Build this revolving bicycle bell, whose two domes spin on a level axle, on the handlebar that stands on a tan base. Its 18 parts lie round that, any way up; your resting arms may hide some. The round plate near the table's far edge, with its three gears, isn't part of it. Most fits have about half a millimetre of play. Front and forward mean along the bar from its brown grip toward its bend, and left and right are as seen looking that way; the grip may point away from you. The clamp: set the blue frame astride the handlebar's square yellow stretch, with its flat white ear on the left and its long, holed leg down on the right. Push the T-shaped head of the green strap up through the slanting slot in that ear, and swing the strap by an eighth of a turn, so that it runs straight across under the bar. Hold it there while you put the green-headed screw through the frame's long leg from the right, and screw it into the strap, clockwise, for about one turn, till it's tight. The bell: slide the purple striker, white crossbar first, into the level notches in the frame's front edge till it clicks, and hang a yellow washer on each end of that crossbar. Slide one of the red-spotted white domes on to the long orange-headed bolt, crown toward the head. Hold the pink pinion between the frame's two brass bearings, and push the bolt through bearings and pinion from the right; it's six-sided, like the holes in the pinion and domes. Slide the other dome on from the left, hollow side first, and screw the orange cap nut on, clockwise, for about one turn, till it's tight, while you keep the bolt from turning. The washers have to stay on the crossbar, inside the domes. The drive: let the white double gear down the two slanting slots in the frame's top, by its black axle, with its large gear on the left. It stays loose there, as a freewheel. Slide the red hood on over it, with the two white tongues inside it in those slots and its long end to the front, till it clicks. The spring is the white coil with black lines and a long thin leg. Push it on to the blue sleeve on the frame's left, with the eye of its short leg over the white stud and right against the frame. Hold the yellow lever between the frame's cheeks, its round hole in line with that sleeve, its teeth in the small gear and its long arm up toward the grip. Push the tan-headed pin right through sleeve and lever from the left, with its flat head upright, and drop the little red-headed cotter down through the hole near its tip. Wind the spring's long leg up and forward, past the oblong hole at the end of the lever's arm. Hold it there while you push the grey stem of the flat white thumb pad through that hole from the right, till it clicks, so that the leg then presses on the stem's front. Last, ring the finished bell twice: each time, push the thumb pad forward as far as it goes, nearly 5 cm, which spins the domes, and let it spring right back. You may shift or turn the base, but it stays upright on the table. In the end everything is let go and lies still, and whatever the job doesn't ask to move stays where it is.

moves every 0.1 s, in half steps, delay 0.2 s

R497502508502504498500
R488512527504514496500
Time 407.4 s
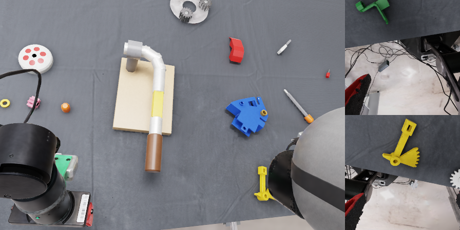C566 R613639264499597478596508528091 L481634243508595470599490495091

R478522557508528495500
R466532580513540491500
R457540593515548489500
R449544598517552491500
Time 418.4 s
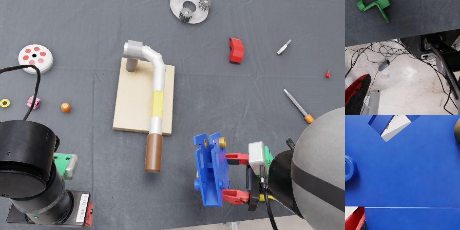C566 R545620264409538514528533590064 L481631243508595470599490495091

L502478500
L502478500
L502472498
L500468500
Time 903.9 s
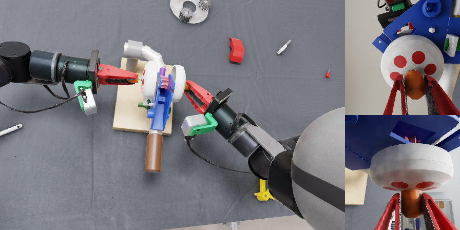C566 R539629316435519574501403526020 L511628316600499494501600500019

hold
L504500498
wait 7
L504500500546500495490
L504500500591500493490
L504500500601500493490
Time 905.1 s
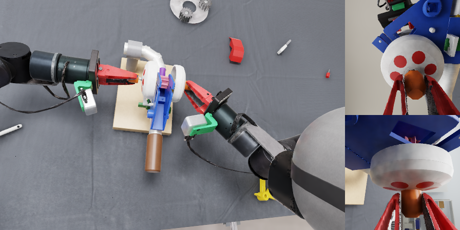C566 R539629316435519574501403526020 L511628316600499494502599514019

L504500502601500493490
L504500502603500494490
L504500504603500494490
L502498502603500494490
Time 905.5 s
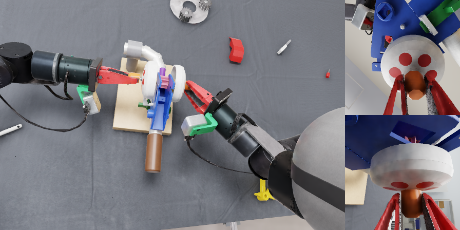C566 R539629316435519574500403526020 L512628316600499494505561579019

L504498502603500494490
L504498502603500496490
L502498502603500496490
L502496500605502494490
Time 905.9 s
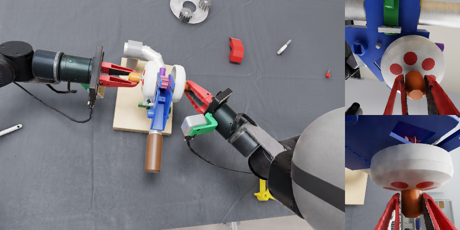C566 R539629316435519574500403526020 L512628316600499494506488599019

L502496500605502494490
L504496502605500496490
L504496502605500496490
L502494498605500496490
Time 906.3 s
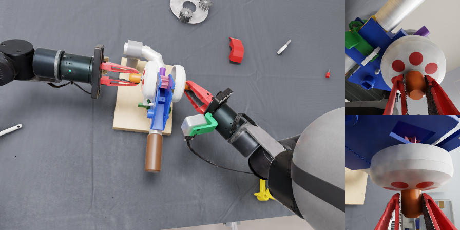C566 R539629316435519574500403526020 L512628317600499494503421561019

L502494498605500494490
L502496498605502494490
L502496498603502496490
L502496498603500496490
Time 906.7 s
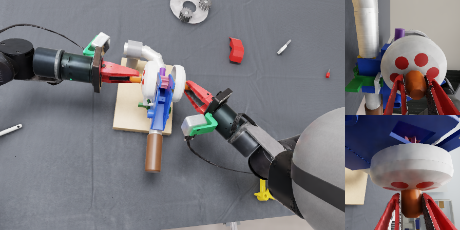C566 R539629316435519574500403526020 L513628317600500495499401487019

L502496496605500494490
L502496496558502496490
L500496496512502499490
L500498498
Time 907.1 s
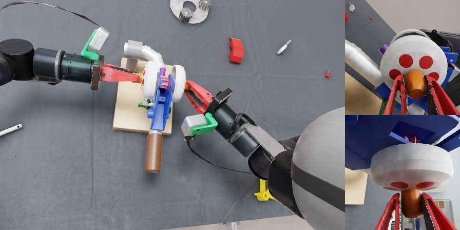C566 R539629316435519574500403526020 L513628317600500495497429430019

hold
L502498498548502498490
L502498498593500495490
L502498498605500494490
L500498498609502494490
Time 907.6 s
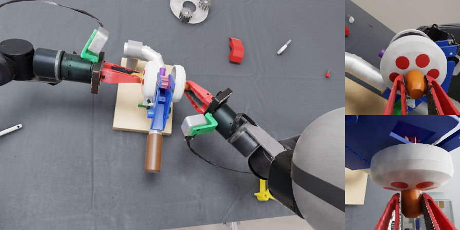C566 R539629316435519574500403525020 L513628317600500495496455411020

L500498498562502497480
L500498500516500499479
L500498500504500500480
hold
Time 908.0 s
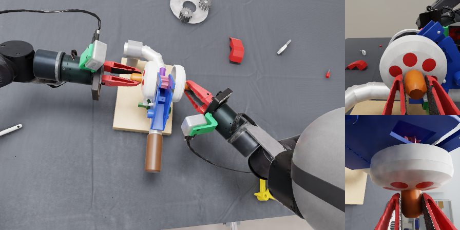C566 R539629316435519574500403525020 L513628317600500495495500400020

hold
R498500500498500500514 L498500500502500500514
R498498500500500500510 L498502500500500500510
R502498502502502500507 L496502500498500500507
R514506507 L492502505
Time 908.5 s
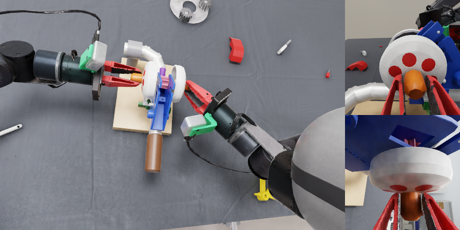C566 R537628316434519572501403525029 L514627316600499494494501400030

R518506499 L479500508
R523504494 L471500510
R527504492 L467500512502496502500
R529506494498504496500 L467498512
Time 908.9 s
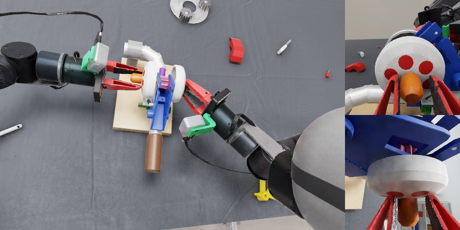C566 R537627315433518573501403525029 L514628315600499493493500400030

R532510498498506496500 L467498510
R534512503498506494500 L467498512
R538516505498508494500 L469498512
R538514507498508494500 L469498510
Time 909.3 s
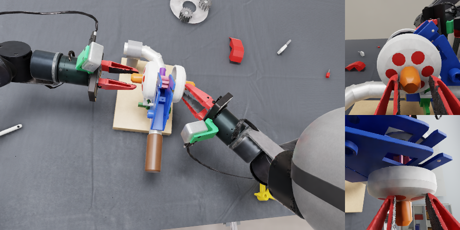C566 R537625311431517571502403525029 L511628315600499493493501400030

R538516507498508494500 L471496510
R535514509500508494500 L473496510
R535516509500510494500 L475496512
R533514509500508494500 L475496512
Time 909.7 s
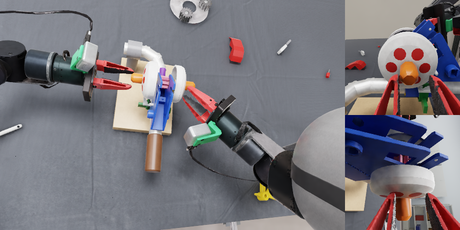C566 R538625310431517571503403525029 L509628315600499493493500400030

R533514509499508492500 L475496512
R535514511499510492500 L475496510
R533516510498510494500 L477496510
R533516510498508494500 L477496510
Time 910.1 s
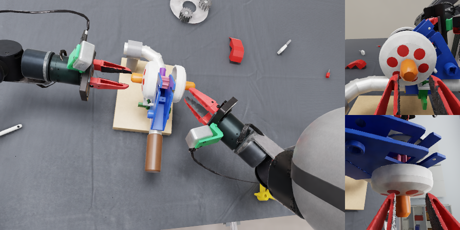C566 R539625309431517571503403525029 L507628316600499493493500400030

R533516510500508494500 L477496510
R533516510500508494500 L477496510
R533516510498508494500 L477496512
R533514510498508494500 L477496512
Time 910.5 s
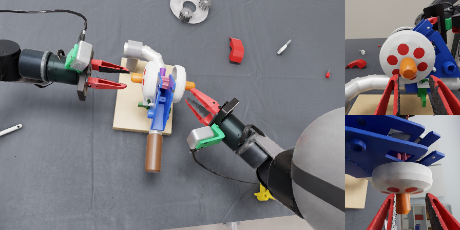C566 R540625309431517571503403525029 L506628315600499493493500400030

R533514510499508492500 L477496510
R531514510501510492500 L479496510
R531516510500510494500 L479496510
R531516508498508494500 L477496510
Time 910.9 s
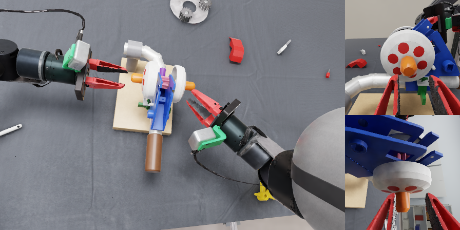C566 R540624308431517571502403525029 L505628316600499493493500400030

R531516508498508494500 L477496510
R531514510498508494500 L479496510
R529516512498508494500 L481494511
R529516512498508494500 L483494509
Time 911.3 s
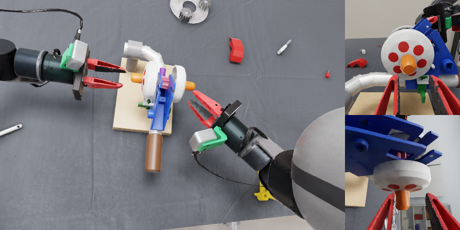C566 R541624308431517571503403525029 L504628316600499493493500400030

R529516514498508494500 L483494509
R529516514498508494500 L483496509
R523514510498506494500 L487496507
R514508505 L494498506
R506504502 L496498504
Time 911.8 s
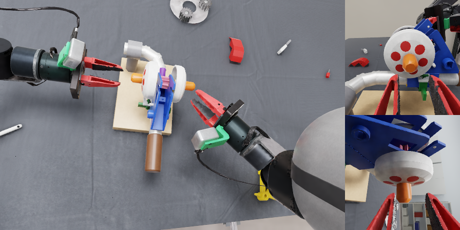C566 R544626309434518573501403525029 L503628317600500494494501400030

hold
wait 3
R508506501498502500500
R526526502490504497500
R556552500477508492500
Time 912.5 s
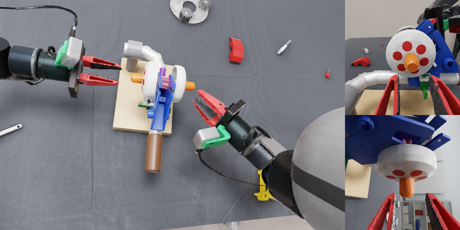C566 R545626309434519573500403526029 L502628317600500495495501400030

R588574499465514489500
R619588493457520485500
R648598483449526482500
R671598469443532482500
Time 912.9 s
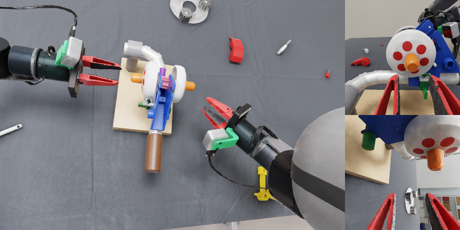C566 R558640308442540571497412548029 L502628317600500495495501400030

R692592454441538478500
R705580435440544477500
R707562417440550477500
R704542403442552476500
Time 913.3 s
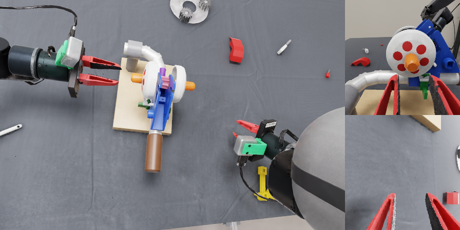C566 R591658298464574557505441580029 L502628317600500495495501400030

R690520394448554476500
R673500388454554477500
R651488389457552479500
R626478397463546479500
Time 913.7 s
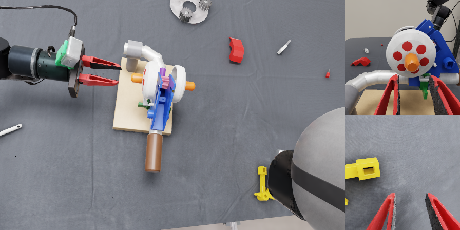C566 R626664276492595530530473591029 L502628317600500495495501400030

R599474413471540482500
R569476433481530487500
R541484461490518493500
R519492483496508498500
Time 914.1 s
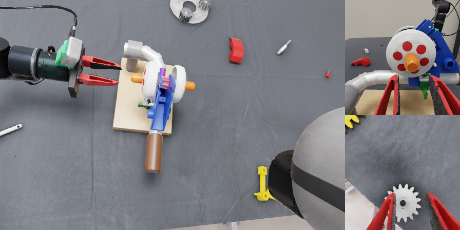C566 R645660258508599509553488584029 L502628317600500495495501400030

R506498494
hold
hold
hold
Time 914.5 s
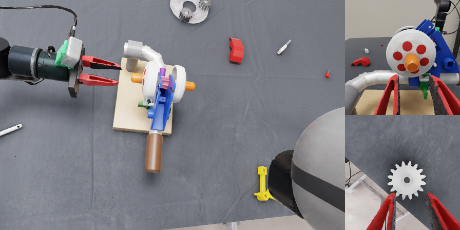C566 R648659256510599507555489583029 L502628317600500495495501400030

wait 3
R498502504500500500540
R498504506500500500540
R498514506500500500526
R498522504500500500507
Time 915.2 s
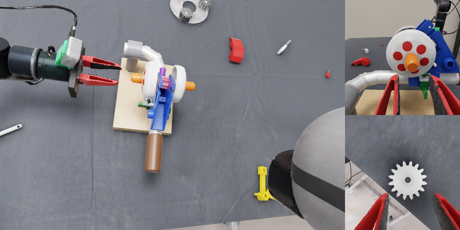C566 R648660256509599507555489583062 L502628317600500495495501400030

R498522502
R496520502
R498520502
R498520504
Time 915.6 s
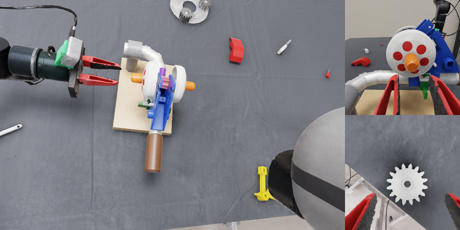C566 R648663256510599507556489582068 L502628317600500495495501400030

R496518502
R496518502
R496516502
R498516502
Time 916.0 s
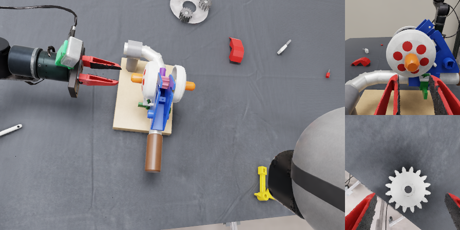C566 R648666256510599507556489582068 L502628317600500495495501400030

R498514504
R498512504
R496512504
R496510502
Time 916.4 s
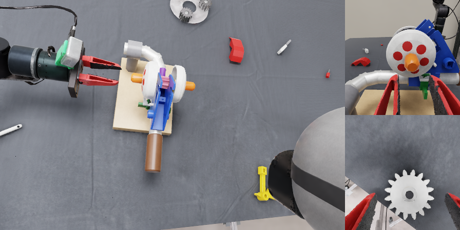C566 R648668256510599507556489582068 L502628317600500495495501400030

R496510502
R498510504
R498510504
R498508504
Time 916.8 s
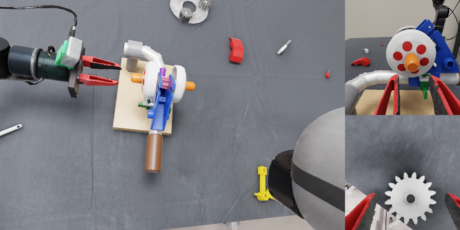C566 R648669256510599507556489582068 L502628317600500495495501400030

R496508502
R496510504
R498510504
R498510504
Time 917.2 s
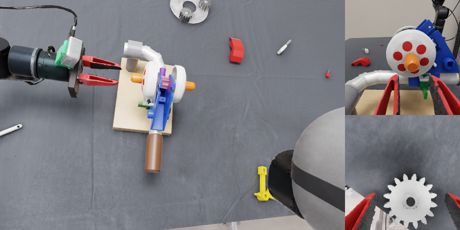C566 R648670256510599507556489582068 L502628317600500495495501400030

R498508504
R496508502
R496508504
R496510502
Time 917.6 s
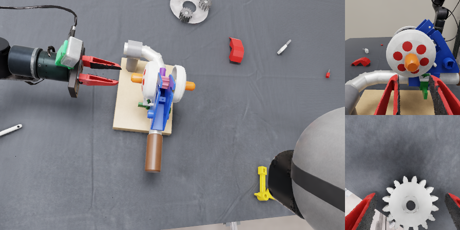C566 R649671257510599507556489582068 L502628317600500495495501400030

R498508504
R498504502
R498502504
R498502502
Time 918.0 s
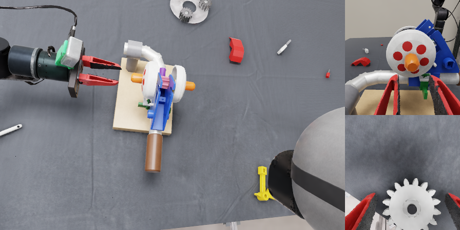C566 R648672257510599507556489582068 L502628317600500495495501400030

R498502502
R498502502
R498502502
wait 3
R500500500500500502460
R500500500500500502460
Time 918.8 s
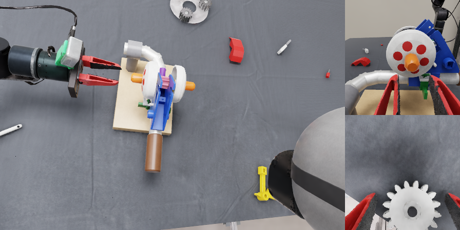C566 R648672257509599507555489582068 L502628317600500495495501400030

R504500500500500500460
R502500500500500500460
R500500500500500500460
R500500500500500500460
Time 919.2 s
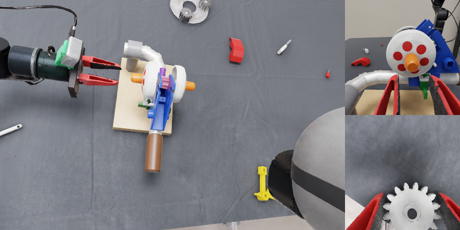C566 R648672257509599507556489582052 L502628317600500495495501400030

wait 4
R502488500
R502476500
R504468500
R502470502
R502470502
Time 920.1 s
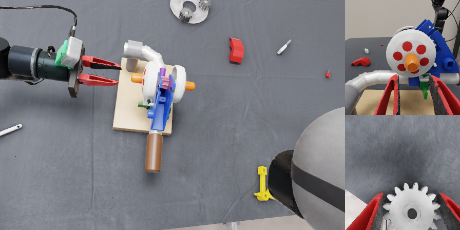C566 R648669257508599507556490582052 L502628317600500495495501400030

R502468502
R502468502
R502480502
R502490502
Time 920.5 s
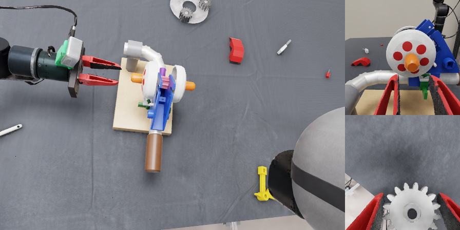C566 R648665257508599507556490582052 L502628317600500495495501400030

R500494500
R500494498
R500496498
R500496498
hold
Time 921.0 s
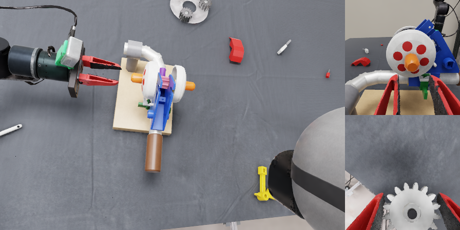C566 R648664257509599507556489582052 L502628317600500495495501400030

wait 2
R492502501500500502490
R467506508497508512490
R429510517494518524490
R389512530493526536490
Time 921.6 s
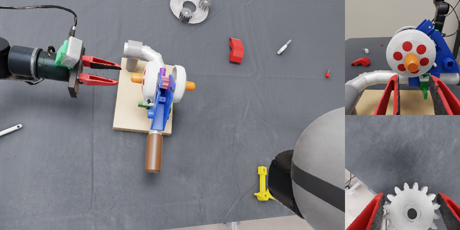C566 R647663257507600505558492581052 L502628317600500495495501400030

R357508539489530545490
R330494544484534551490
R312474548478536555490
R298450547470534556490
